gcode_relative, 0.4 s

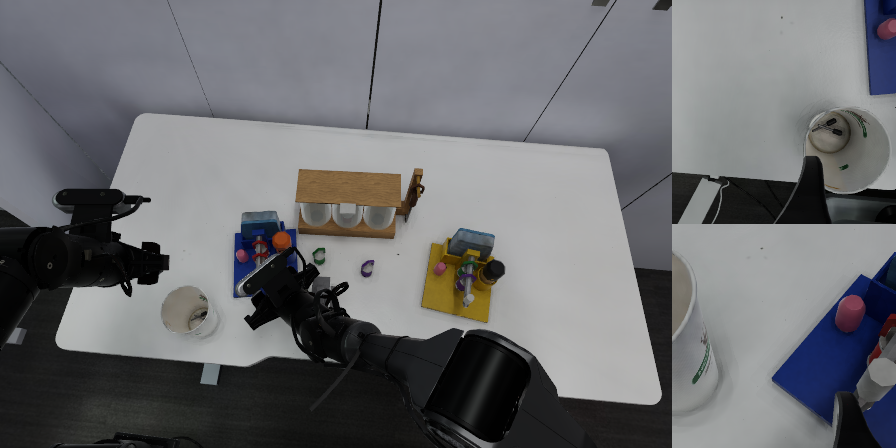R 297 171 126, 49 57 -66, 75 -67 -3, 38. L 258 329 290, 31 2 -95, 10 -99 1, 56. Camera 83 24 858, 42 4 -91, 9 -100 0

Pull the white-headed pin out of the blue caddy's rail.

T1 G91 G1 X0.5 Y0.0 Z-0.6 A-0.2 B0.3 C0.2 S36.6
